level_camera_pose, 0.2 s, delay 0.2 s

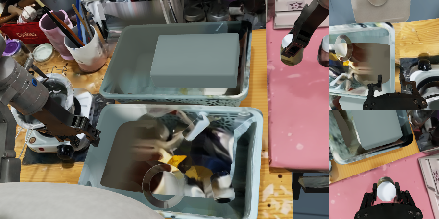R 113 594 503, -36 92 17, 40 -1 92, 38. L -296 587 335, 20 98 -4, -96 21 18, 40. Camera 688, -19 82 53, 97 23 0
R528648376464592517540499592038 L426647334520598496404521518040

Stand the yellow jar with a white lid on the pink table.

R530659375464592517541499591025
